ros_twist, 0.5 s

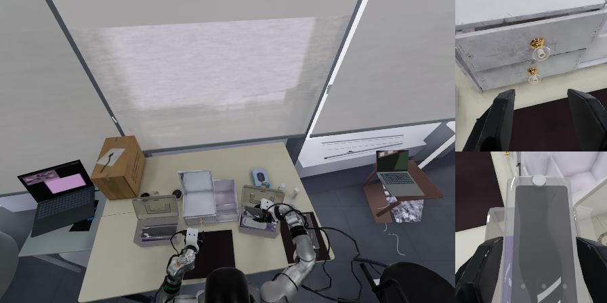R 354 -149 145, 24 79 -56, 96 -27 3, 56. L 303 126 97, 85 -19 -49, -22 -98 0, 41. Camera -46 6 1071, 65 -4 -76, -7 -100 0

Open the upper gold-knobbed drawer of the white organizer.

right_twist: {linear: {x: 0.000, y: -0.001, z: -0.001}, angular: {x: 0.00, y: 0.00, z: 0.00}}
right_gripper: {position: 0.039}
left_twist: {linear: {x: 0.000, y: -0.001, z: 0.000}, angular: {x: 0.00, y: 0.00, z: 0.00}}
left_gripper: {position: 0.040}
